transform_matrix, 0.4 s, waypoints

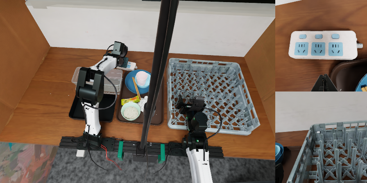R 242 -242 181, 100 3 -7, 2 -99 -10, 93. L 520 159 134, 65 -6 -76, -19 -98 -9, 0. Camera -190 18 903, 53 2 -85, 6 -100 1
right matrix: 0.075 0.018 0.997 0.242 -0.097 -0.995 0.025 -0.242 0.992 -0.099 -0.073 0.181; gripper: 0.093
left matrix: 0.738 -0.188 0.648 0.520 -0.198 -0.978 -0.058 0.159 0.645 -0.085 -0.760 0.134; gripper: 0.000

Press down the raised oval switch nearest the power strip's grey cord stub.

left matrix: 0.812 -0.250 0.527 0.584 -0.224 -0.968 -0.115 0.128 0.539 -0.025 -0.842 0.097
